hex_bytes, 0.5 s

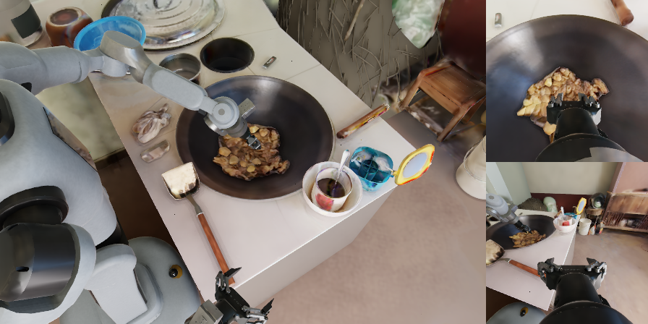R 36 822 195, 56 57 59, 73 0 -69, 102. L 51 994 748, 38 88 28, 57 2 -82, 50. Camera 936, 0 83 55, 100 0 0

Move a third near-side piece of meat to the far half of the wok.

800800800800800800000509A6E6DC75780991A8EC
